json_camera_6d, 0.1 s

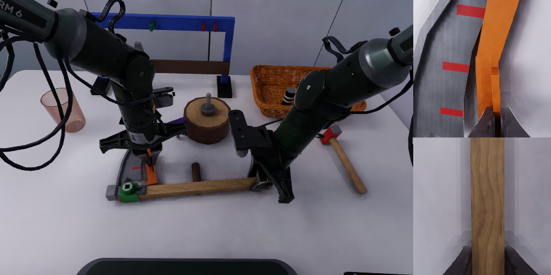R 102 94 477, -30 68 67, -11 -73 68, 20. L -122 47 491, -2 68 73, 95 -21 22, 4. Camera 439, 3 -65 -76
{"right": {"position": [0.102, 0.094, 0.477], "rotation": [-0.949, -0.123, -0.292, -0.114, -0.726, 0.678], "gripper": 0.020}, "left": {"position": [-0.122, 0.047, 0.491], "rotation": [-0.303, -0.705, 0.642, 0.953, -0.210, 0.220], "gripper": 0.004}}

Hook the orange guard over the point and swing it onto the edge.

{"right": {"position": [0.102, 0.094, 0.477], "rotation": [-0.949, -0.124, -0.291, -0.114, -0.726, 0.678], "gripper": 0.000}, "left": {"position": [-0.126, 0.049, 0.490], "rotation": [-0.275, -0.709, 0.649, 0.961, -0.187, 0.204], "gripper": 0.000}}
